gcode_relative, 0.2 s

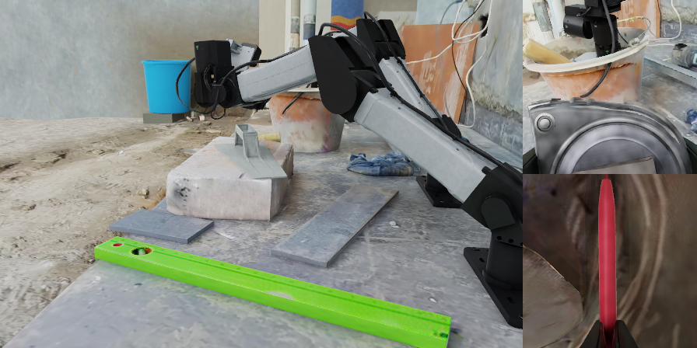R 262 -657 56, -7 -28 -96, -40 -87 29, 7. L 411 -274 211, -40 -92 -2, -91 40 -14, 67. Camera 247 797 305, 14 -95 -27, -99 -14 0

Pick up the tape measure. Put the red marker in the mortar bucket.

T1 G91 G1 X-0.1 Y-0.1 Z-0.7 A0.0 B0.0 C0.0 S0.0
T2 G91 G1 X0.0 Y-0.5 Z0.0 A-0.1 B-0.2 C0.0 S26.9
